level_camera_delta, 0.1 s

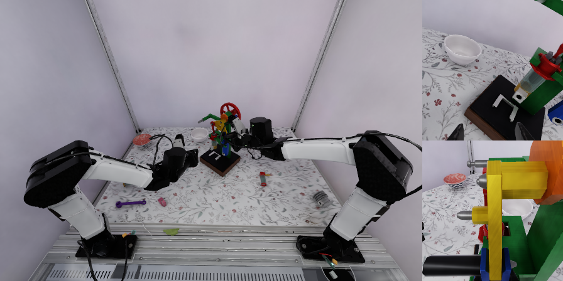R 64 438 556, -69 31 65, 68 0 73, 18. L -98 497 521, 29 26 92, 91 -38 -18, 45. Camera 666, -1 64 77, 100 2 0

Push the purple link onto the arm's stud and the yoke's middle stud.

R500500500500500500497 L491524498495496511501
